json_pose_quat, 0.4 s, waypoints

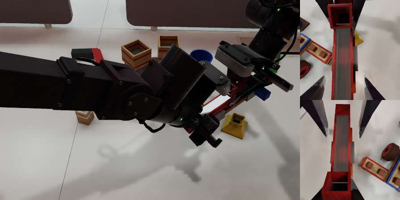R 307 -146 139, -31 43 -85, 83 56 -2, 24. L 258 -73 119, 41 -58 -70, -83 -56 -2, 53. Camera -74 40 533, 68 -2 -74, 0 -100 2
{"right": {"position": [0.307, -0.146, 0.139], "rotation": [0.249, -0.452, -0.848, -0.122], "gripper": 0.024}, "left": {"position": [0.258, -0.073, 0.119], "rotation": [0.172, 0.813, -0.436, 0.344], "gripper": 0.053}}

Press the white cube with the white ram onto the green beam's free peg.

{"right": {"position": [0.306, -0.145, 0.140], "rotation": [0.251, -0.452, -0.847, -0.125], "gripper": 0.000}, "left": {"position": [0.240, -0.037, 0.131], "rotation": [0.170, 0.815, -0.430, 0.350], "gripper": 0.059}}
